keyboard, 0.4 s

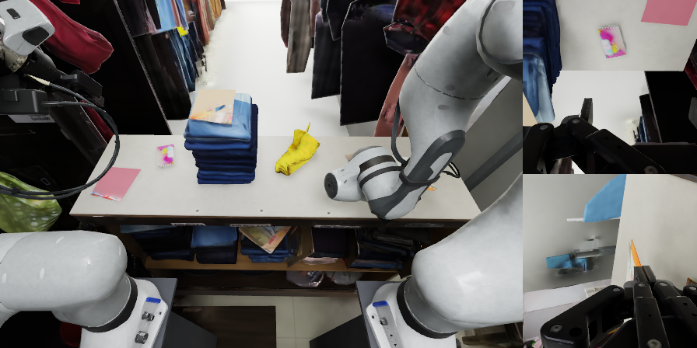R 488 622 444, 91 34 23, -33 94 -8, 3. L -408 312 460, -1 88 47, -100 -2 1, 88. Camera 705, -1 78 63, 100 1 0

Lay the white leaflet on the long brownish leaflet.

R> a62 f11 w46 q6 x3
